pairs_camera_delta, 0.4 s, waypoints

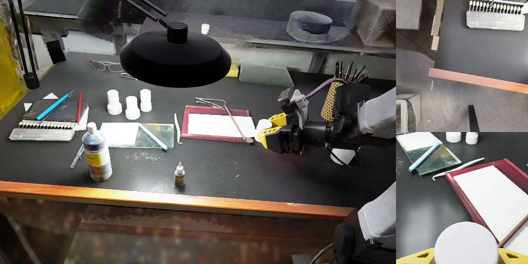R 158 -4 639, -84 -7 54, 47 -59 66, 33. L -430 -116 371, -15 40 91, 98 -3 17, 94. Camera 484, 8 -77 -63

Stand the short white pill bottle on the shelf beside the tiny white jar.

R: position x=-33 y=-147 z=+64 rotation rx=-3.0 ry=+6.9 rz=+7.5 grip=-10 | L: position x=+0 y=+0 z=+0
